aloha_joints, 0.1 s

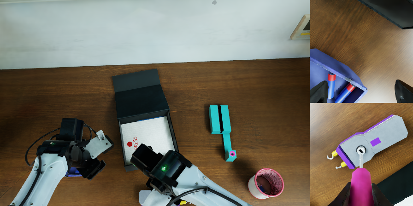R joints 49 93 75 -73 1 -97, 188 -37 147, 0 -1 -100, 56 83 0, 20. L joints -4 89 58 -49 10 44, 299 198 97, 15 -19 -97, -76 -65 1, 67. Camera 60 -7 941, 47 0 -88, -3 -100 -1
[-0.076, 1.548, 1.014, -0.855, 0.176, 0.763, 0.65, 0.857, 1.621, 1.309, -1.269, 0.014, -1.690, 0.20]

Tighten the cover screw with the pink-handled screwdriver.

[-0.076, 1.548, 1.014, -0.855, 0.176, 0.763, 0.64, 0.858, 1.626, 1.305, -1.265, 0.012, -1.691, 0.08]
